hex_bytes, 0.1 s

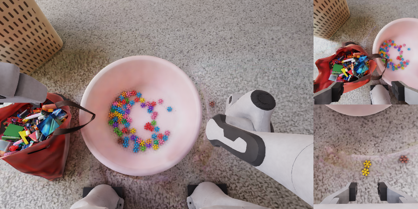R 293 756 124, -2 100 -9, 21 9 97, 33. L -354 430 133, -2 100 -1, 100 2 1, 77. Camera 871, 0 96 27, 100 0 0

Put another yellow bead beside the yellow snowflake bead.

8DE7DF6FE7EC7FC71B8F180080080080080080001D
